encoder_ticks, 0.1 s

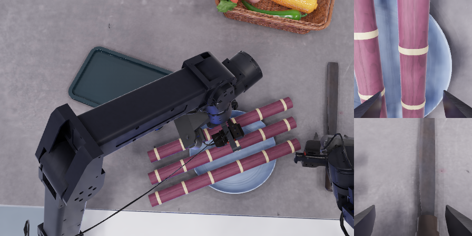R joints 25 50 6 6 23 19, 251 -255 57, 81 -5 -58, -7 -100 -1, 61. L joints -51 116 94 -61 1 -163, 271 -16 86, 5 -10 -99, 91 41 0, 53. Camera -13 11 852, 36 9 -93, 5 -100 -7
2337,2615,2121,2116,2314,2260,61,1470,3369,3120,1356,2056,190,53

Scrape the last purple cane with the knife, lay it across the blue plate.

2342,2535,2198,1933,2321,2267,70,1466,3341,3162,1276,2055,185,70
